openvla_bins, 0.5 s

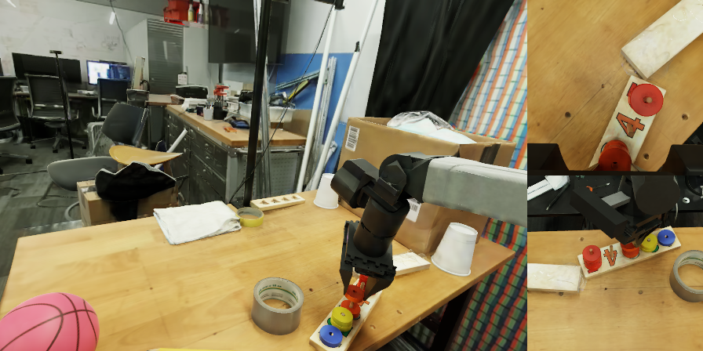R 166 211 520, -4 75 66, 96 22 -19, 31. Camera 409, 10 -94 -32

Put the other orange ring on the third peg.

128 128 128 128 128 128 71
